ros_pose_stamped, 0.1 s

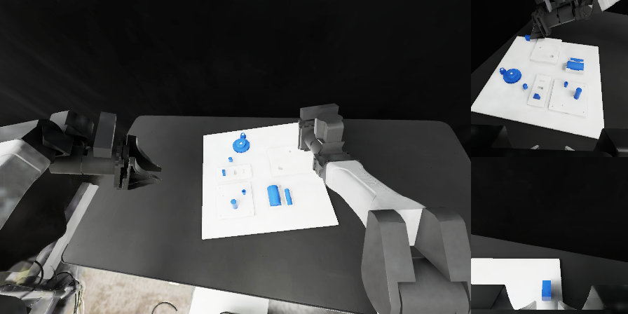R 642 -149 36, 89 19 -41, 21 -98 0, 26. L 389 243 177, 30 -78 -56, -93 -37 2, 31. Camera 188 -39 598, 53 17 -83, 13 -98 -12
right_pose: {position: {x: 0.6415, y: -0.1490, z: 0.0356}, orientation: {x: -0.835, y: -0.087, z: -0.540, w: 0.056}}
right_gripper: {position: 0.0260}
left_pose: {position: {x: 0.3890, y: 0.2434, z: 0.1767}, orientation: {x: 0.734, y: -0.489, z: 0.385, w: 0.271}}
left_gripper: {position: 0.0314}

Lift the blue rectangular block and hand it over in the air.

right_pose: {position: {x: 0.6472, y: -0.1458, z: 0.0294}, orientation: {x: -0.833, y: -0.081, z: -0.544, w: 0.057}}
right_gripper: {position: 0.0262}
left_pose: {position: {x: 0.3889, y: 0.2432, z: 0.1765}, orientation: {x: 0.734, y: -0.489, z: 0.385, w: 0.271}}
left_gripper: {position: 0.0321}
